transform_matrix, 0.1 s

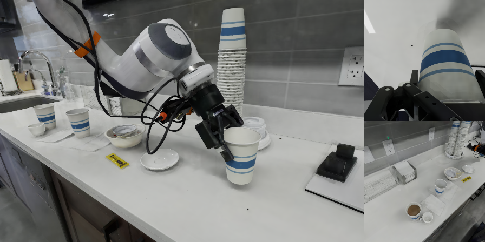R 537 -430 106, -1 -59 -81, 100 -5 3, 78. Camera 133 -581 337, 75 57 -34, 59 -80 -5
matrix: 0.052 0.999 -0.007 0.537 0.806 -0.046 -0.589 -0.430 -0.589 0.025 -0.808 0.106; gripper: 0.078

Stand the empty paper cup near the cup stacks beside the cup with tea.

matrix: -0.006 1.000 0.003 0.525 0.820 0.006 -0.573 -0.368 -0.573 -0.001 -0.820 0.145
